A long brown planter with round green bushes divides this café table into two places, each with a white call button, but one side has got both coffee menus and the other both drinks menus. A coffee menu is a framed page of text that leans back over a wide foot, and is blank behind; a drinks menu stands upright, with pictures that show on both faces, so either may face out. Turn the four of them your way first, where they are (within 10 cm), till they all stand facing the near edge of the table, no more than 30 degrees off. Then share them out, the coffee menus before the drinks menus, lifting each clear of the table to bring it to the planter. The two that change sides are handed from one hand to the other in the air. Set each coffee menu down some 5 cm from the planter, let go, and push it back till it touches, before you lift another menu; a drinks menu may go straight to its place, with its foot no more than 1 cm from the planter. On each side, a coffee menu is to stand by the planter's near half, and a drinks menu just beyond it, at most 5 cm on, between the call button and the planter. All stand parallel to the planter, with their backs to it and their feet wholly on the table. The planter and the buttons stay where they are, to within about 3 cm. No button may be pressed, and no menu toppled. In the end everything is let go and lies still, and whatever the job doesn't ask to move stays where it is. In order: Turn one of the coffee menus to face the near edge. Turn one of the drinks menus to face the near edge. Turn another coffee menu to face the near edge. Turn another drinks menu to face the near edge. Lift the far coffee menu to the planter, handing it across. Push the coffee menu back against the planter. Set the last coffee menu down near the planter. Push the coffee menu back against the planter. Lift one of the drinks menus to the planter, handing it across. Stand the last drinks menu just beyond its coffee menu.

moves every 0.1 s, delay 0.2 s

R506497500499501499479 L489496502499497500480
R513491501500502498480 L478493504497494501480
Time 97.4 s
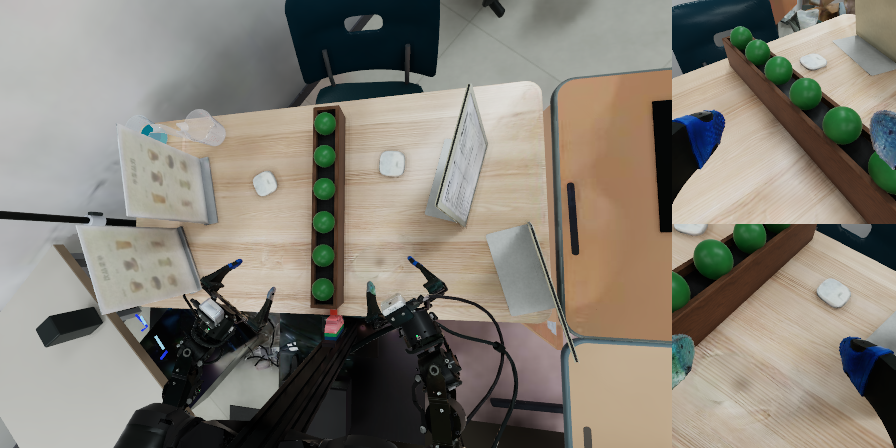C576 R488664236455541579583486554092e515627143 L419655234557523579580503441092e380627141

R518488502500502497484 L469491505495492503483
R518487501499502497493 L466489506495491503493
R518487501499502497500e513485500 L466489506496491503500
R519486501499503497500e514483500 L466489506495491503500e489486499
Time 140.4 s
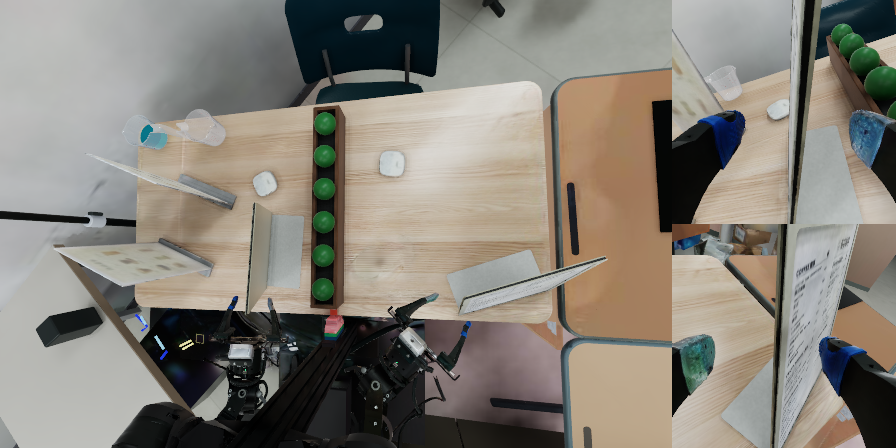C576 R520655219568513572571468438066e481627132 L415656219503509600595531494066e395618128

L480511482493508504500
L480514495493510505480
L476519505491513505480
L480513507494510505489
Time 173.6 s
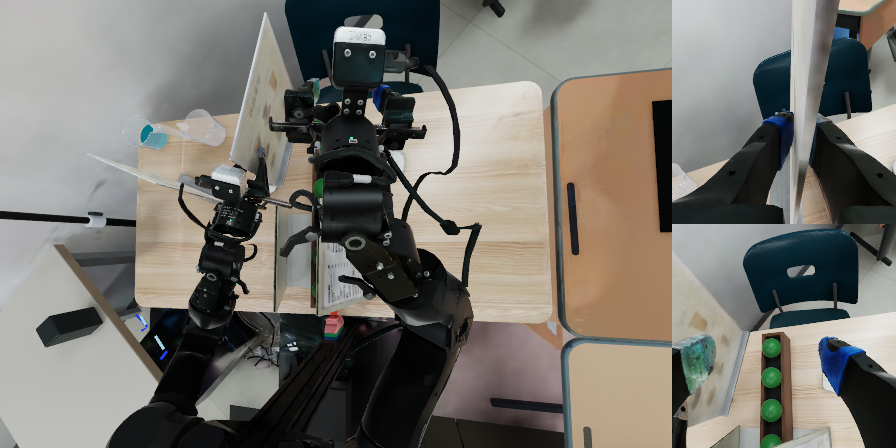C576 R480590299487556582596528496065e505601226 L438621292519524595595521476003e400639207

R495479512496506501500 L540487497504500502498
R498487508497504501500 L529488497504502501498e508491512
R498494505497503500500 L522488498505500501498e502490512
R498498505496504499500 L518488499505498502498
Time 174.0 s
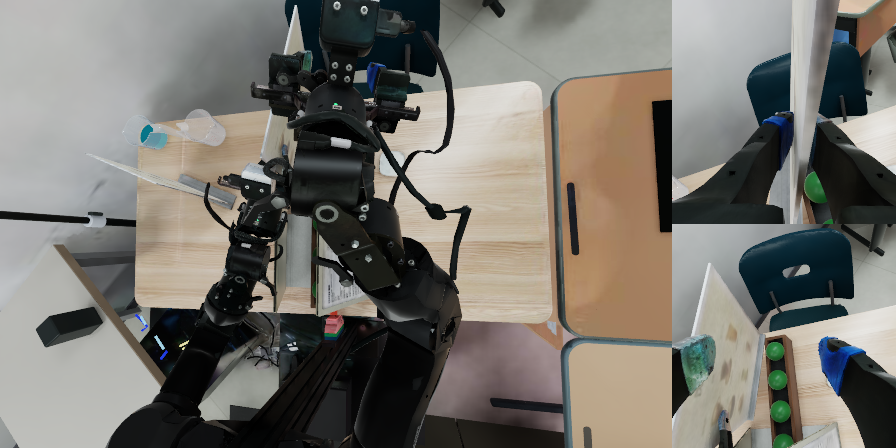C576 R479584303491560580595530488065e500592228 L449620292518524596594524477003e407637211

R496496504497503499500 L521488498505500502498
R498496503498503500500 L522488497505501500498
R499497503498503499500 L515489499505499500498
R498497502 L509489500504500500498e501492507
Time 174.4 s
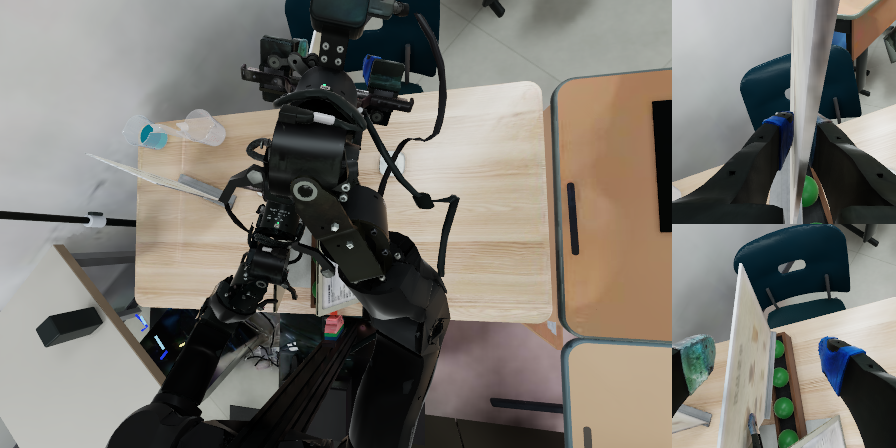C576 R479583305494563577594529483065e497588229 L456620291516523596594526478003e409635214

R498497501 L508489500504500501498e499492508
R499498502 L506488501505500501498
R499497502500501499500 L506489501505499501498
R498497502499501499500 L509489499504500500498
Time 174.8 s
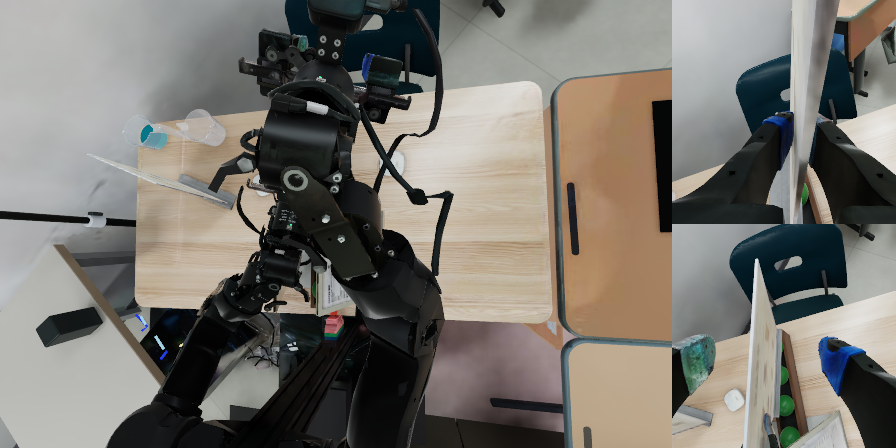C576 R479583305496565576594529480065e495586229 L460620291516523596594526478003e411633215

R498497502 L509488499505500500498
R499497501500502499500 L507489500505500500498
R499498501 L504489500505500500498
R498497501 L503488500505500500498
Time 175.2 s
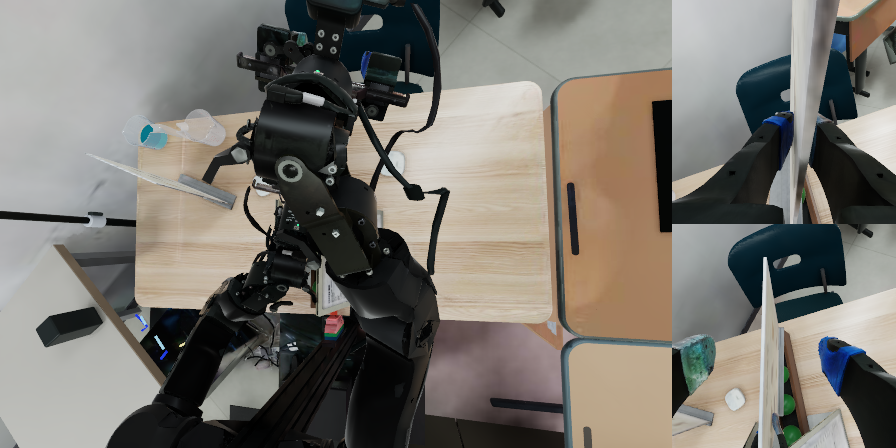C576 R478583306497566575594528479065e494585229 L463620291515523596594527479003e413632216

R499497500 L501488501505500500498
R499497500 L501488501504500500498
R499497500 L501489501504500500498
R500497501 L501489500504500500498
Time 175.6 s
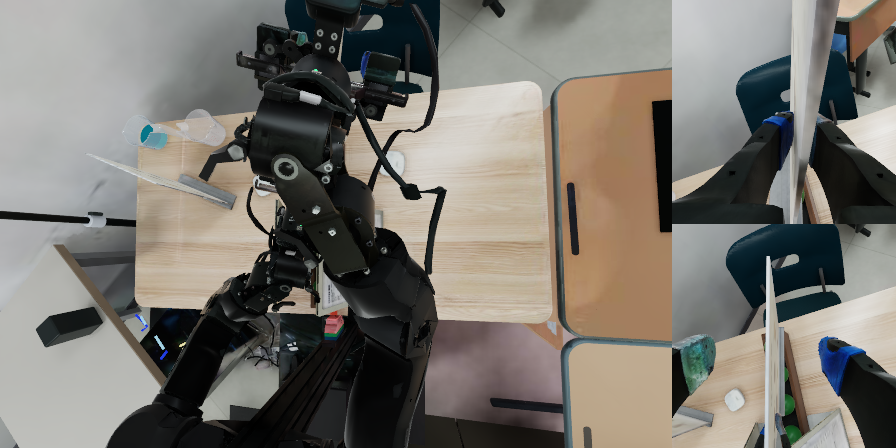C576 R478583306498567575593528478065e494584229 L463620291515523596594527479003e414632216

R500497501 L501489500505500500498
R499497500 L501489500505500500498
R499497500 L501489500505501499498
R499497500 L501489500505501499498
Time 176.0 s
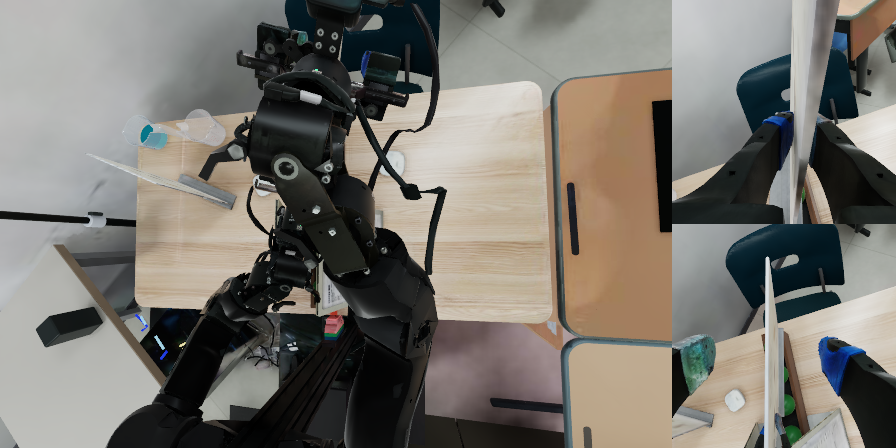C576 R478583306498567575593528478065e494584229 L463620291515523596594527479003e414632216

R499498500 L501489500504500499498
R499498500 L501490500504500500498
R499498500 L501490500504500500498
R499498500 L501490501505500500498
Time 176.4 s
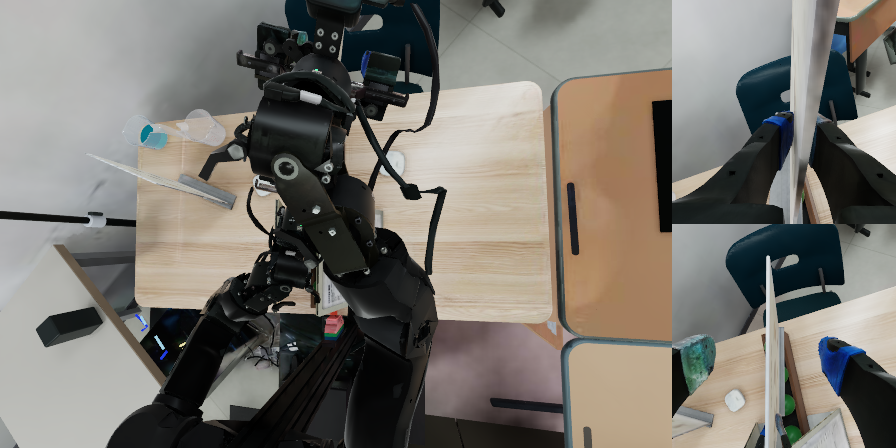C576 R478583306498567575593528478065e494584229 L464619291515523596594527479003e414632216

R500498501 L500490501505500500498
R499498501 L500489501505500500498
R499498500 L501489500505500499498
R499498500 L501489500505500499498
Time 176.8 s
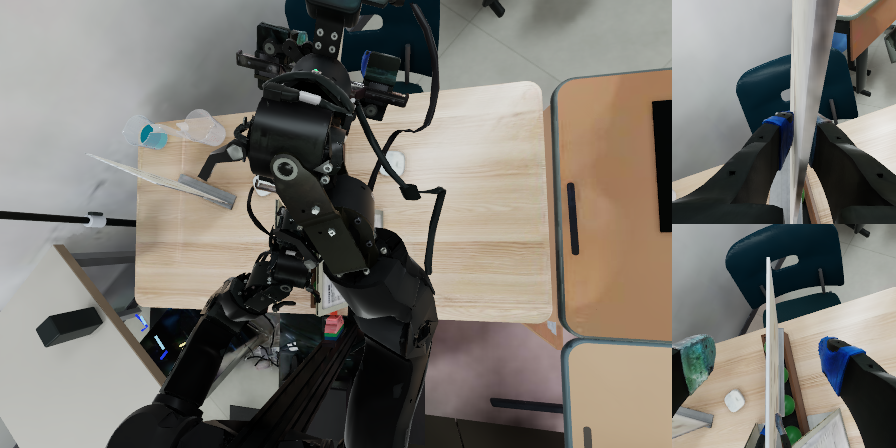C576 R478583306498566575593528478065e494584229 L464620291515523596594527479003e414632216

R499498500 L501489500505500500498
L501489500504501500498
L501489500504501500498
L501489500504501499498
L501489500505500499498
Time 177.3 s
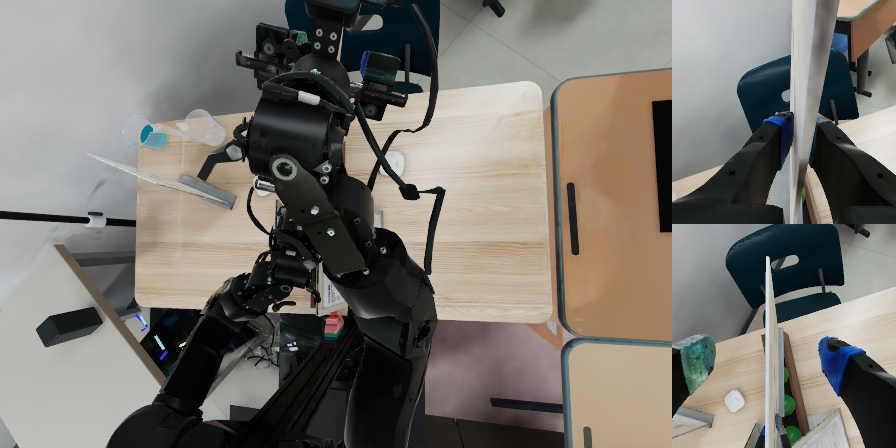C576 R478583306498566575593528478065e494584229 L464620291515523596594527479003e414632216

R499498500 L501489500505500500498
L500489500505500500498
L500489501504500500498
L501489501504500499498
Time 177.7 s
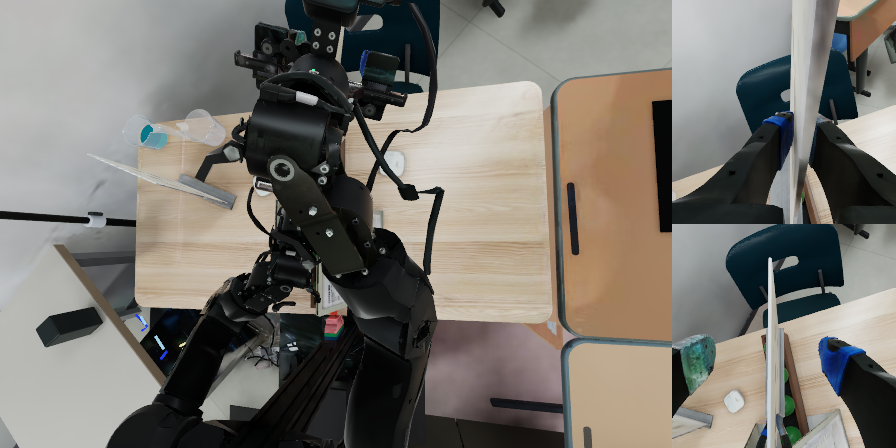C576 R478583306498566575594527478065e493584229 L464619291515523596594527479003e414632216

L501490500504500500498
L501489500505501500498
L501489500505501500498
L500489501505500499498
L500489501504500499498
L500490501504500500498
L500490500504500500498
R499508502 L501489500504500500498
R497515504 L501487500505501500498
R495523504499499500490 L502485500505501500498
R494525504498499500490 L502484500505500499498
R495521504499499500494 L502484499505500499498
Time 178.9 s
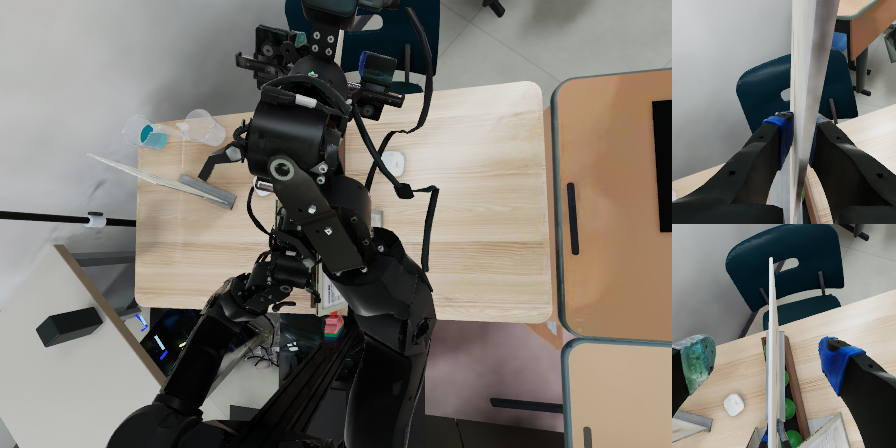C576 R477585307499566576594527478063e493586229 L464619290515523596594527479003e414632216

R495518503 L502484499505500499498
R496513502 L501484499505500500498
R496510501 L502483499505501500498e498493506
R497506500499500500460 L502484499505501499498e498494505
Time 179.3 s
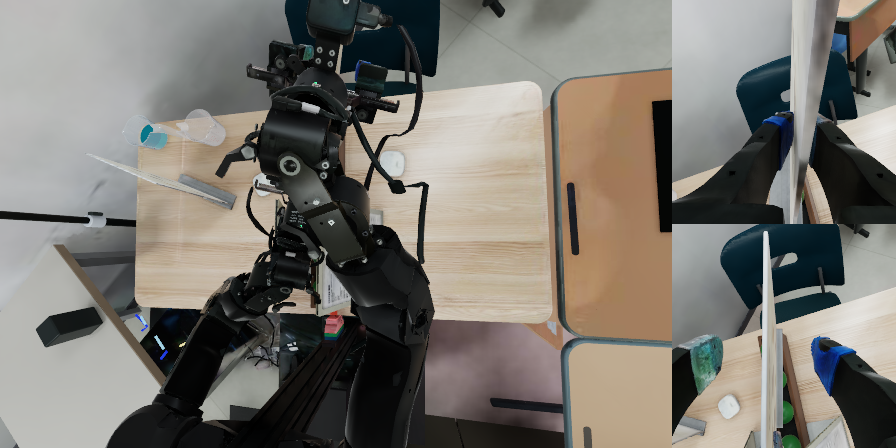C576 R476593309499566575594526478056e493591230 L464618290515523596594527479003e414631217

R498505500499499500460 L501486500505500500498
R499503500500499500460 L499489501504499500498
R500502500500500500477 L499490501504500500498
R500503500499500501493 L499489501505500500498
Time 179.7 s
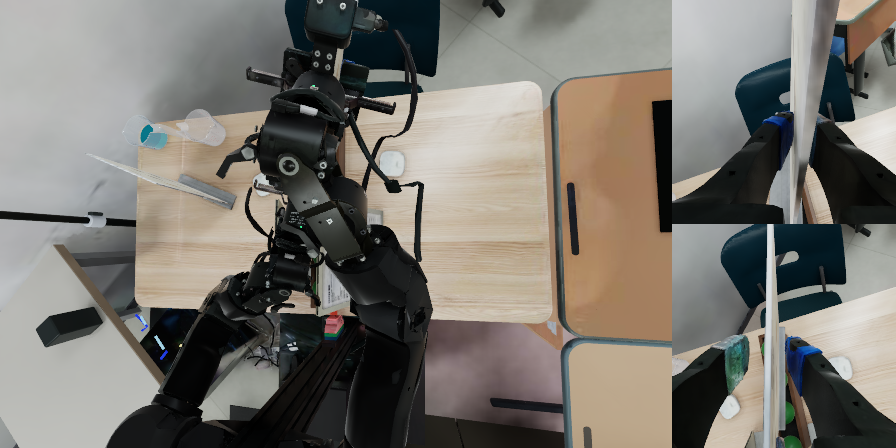C576 R475594309499566575594526478015e493592230 L465617290515523596594527479003e414630218

R501503500 L500489501505500500498
R500502499 L500489501505500500498
R500503499 L500489501505500500498
R500498500501500501497 L500489501505500500540
R501494501502500501497 L500489501505500500540
R500495501 L500495499501501500540
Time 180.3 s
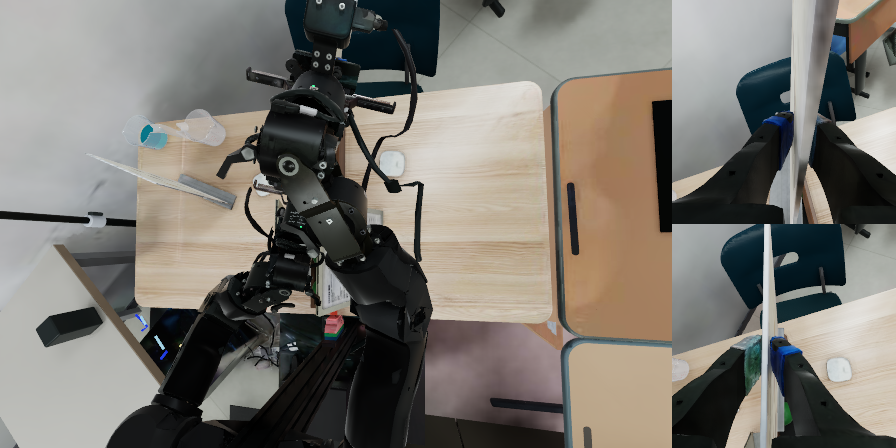C576 R475594309499566575594526478003e493592230 L464616290515521597594527480008e414630218

R501494501 L500498499500501500538
R501494502502499499497 L498497489500500500521
R500494503502499497497 L496496478500500500507
R499495504501498496497 L489495470500499500500
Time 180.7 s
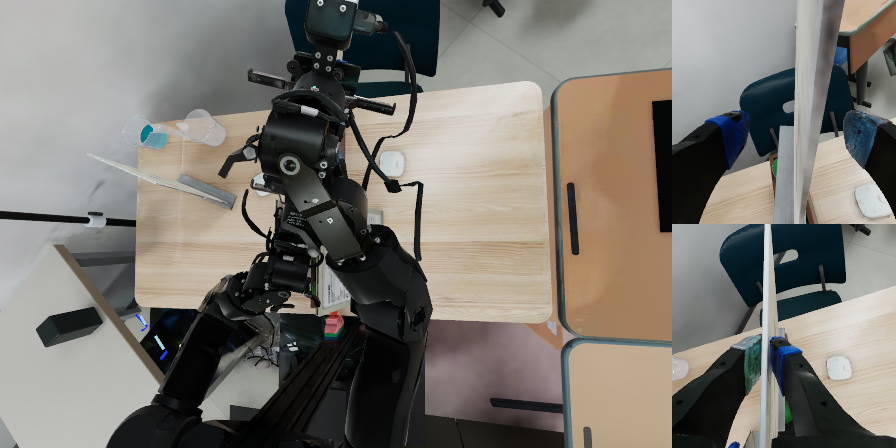C576 R475595309499567575594526478003e493592230 L465613289515518597594527480063e414630218

R497495504501497495497 L483500468498497499500
R498495504501498496497 L484500472499496499500
R498496504501498496497 L477503485498494497500e500515485
R498496504501497495497 L467506496496491496500e501517483
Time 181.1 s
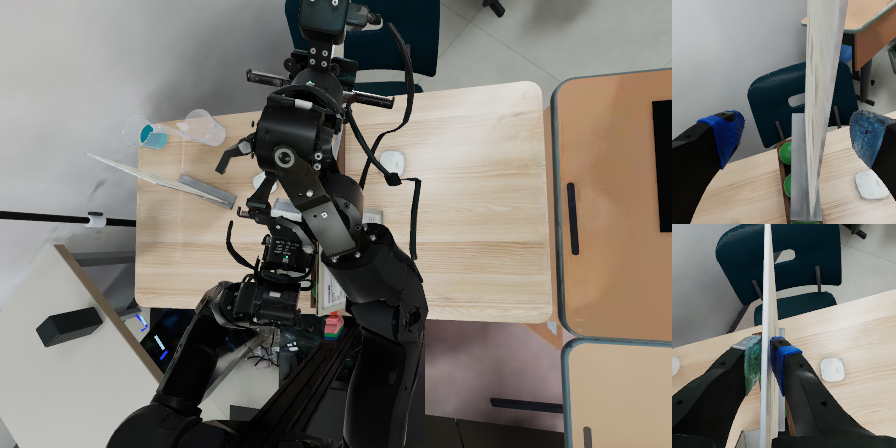C576 R475595310500567574596521481003e491591230 L460610279512518598595527484067e411632216

R498497504501497494497 L461509501494488495500
R498498503502497493497 L464508505496488495500
R496500503502496493497 L463508510497487495500
R495501503501495493497 L461510512496487495500e502509489
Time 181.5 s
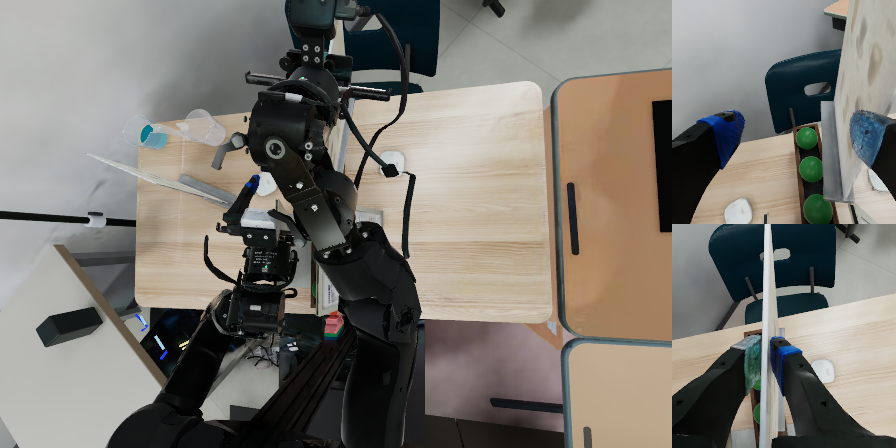C576 R474596311502568573598514484003e490589230 L448611277501521598598521494067e411636212

R496501503501497496497 L475507508497492497500e507509489
R497506502501498496497 L477510508497492496500
R495510502501497494497 L471509511497490496500
R493515501501495492497 L463509514497488496500
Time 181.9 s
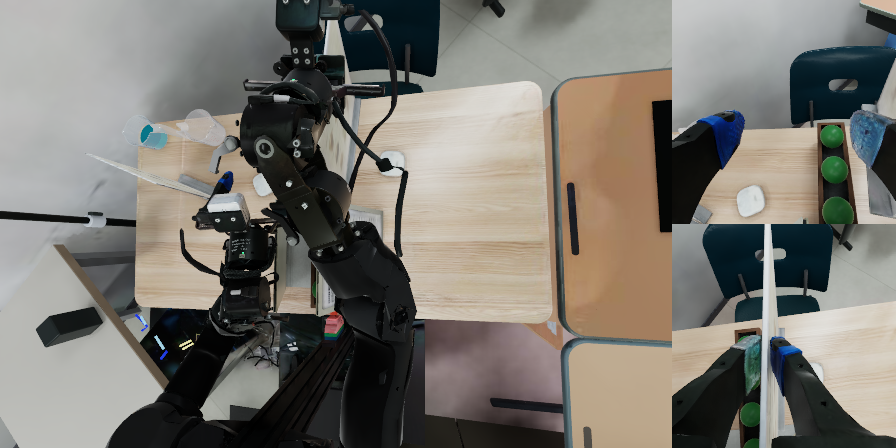C576 R473598312504568573599506489003e488590230 L436612281489524596599515508067e410638209

R494508501501496495497 L475506509498492498500
R494509501502497497497 L475506508498492497500e504502497
R493514501502497497497 L469506510498489496500e505501498
R492520500501497497497e506512499 L463509510497487495500
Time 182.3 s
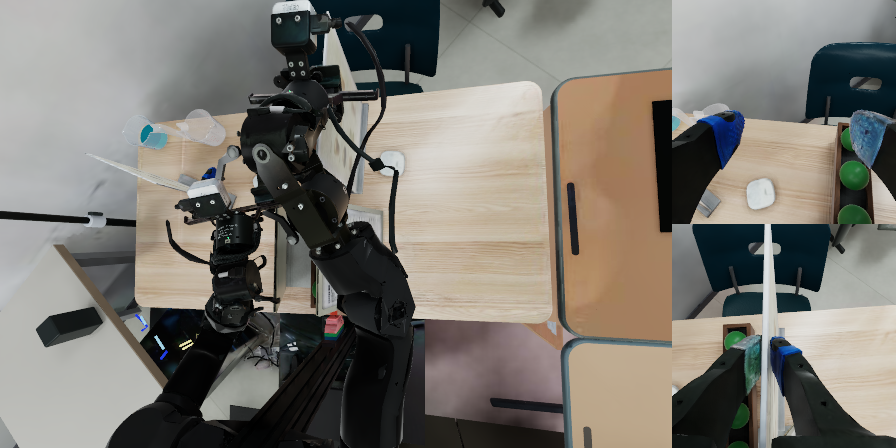C576 R471604312507568573600498493003e488593230 L426615285478527594597511519067e409639209

R493523499e506513499 L463511508496487495500
R494520500503499499497 L461508507496487495500
R496519501503499499497 L462506507497487496500
R495520500 L462506504497487496500e502498503
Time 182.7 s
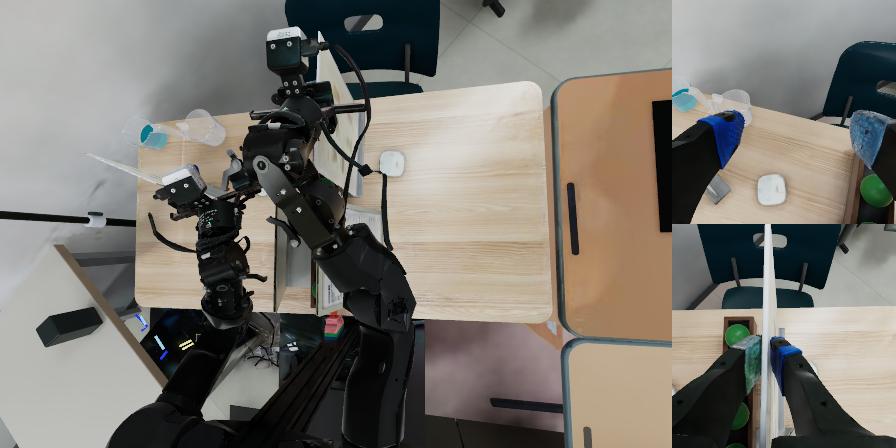C576 R466613311506568573600495497003e489598230 L413618288466533588594506535067e410638209

R494520501 L461508502496487496500e504498503
R494518501502499500497 L466508501496488495500
R494518501 L466507499496488495500
R491517501 L463506496496487495500
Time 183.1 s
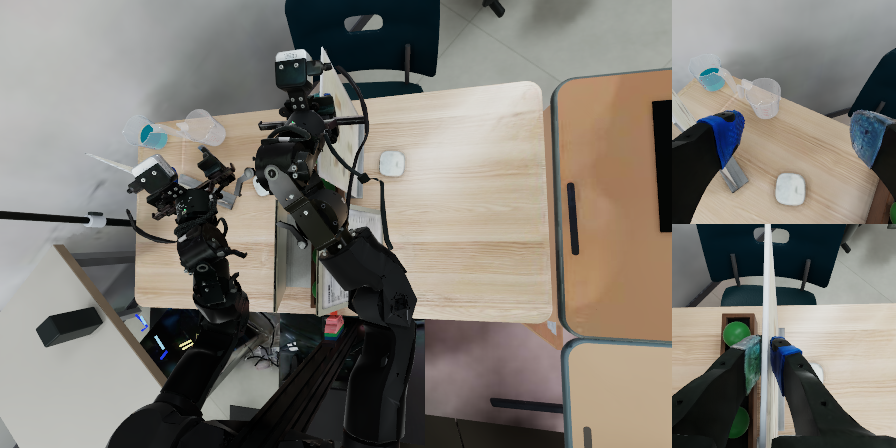C576 R465623311506568573600495496003e489604229 L398620289453539579586502550067e409637211

R491514501 L464506495496487496500
R495514501 L464506494496487496500e504495505
R497514502 L463507493495486495500e506494507
R498512502 L470507494496489494500
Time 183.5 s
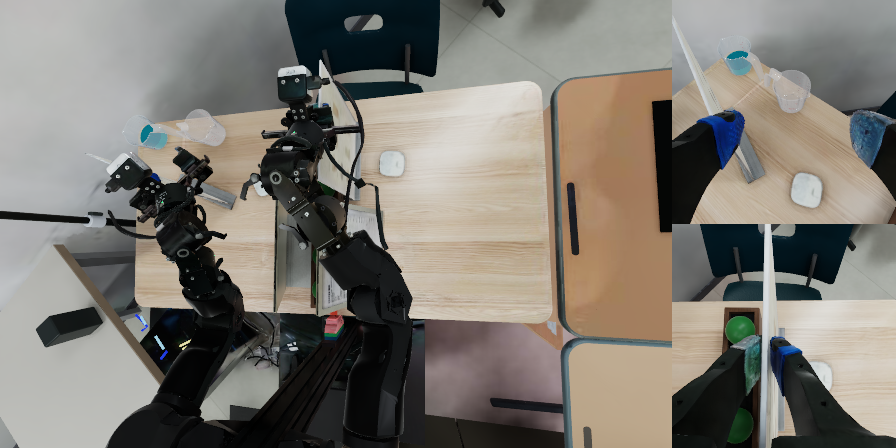C576 R462630310505568573600496497003e488609228 L385622288443546568577501564067e408635213

R498512501 L470506494495488494500
R499510502 L467507494494486494500
R499507502 L471504495496488496500e504489510
R499505501 L476503497496490496500e507487511
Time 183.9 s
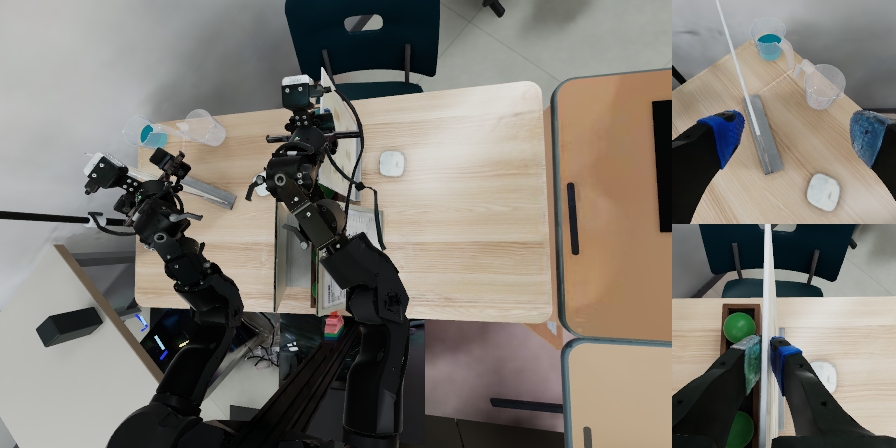C576 R461637311505567574600495497003e487611227 L371625285435555553563500578067e409632217

R499503502 L481505499496491494500
R499503502 L481503500497491495500
R499502501 L484502499498492497500
R499502500500499500497 L487502500497492497500e505485510
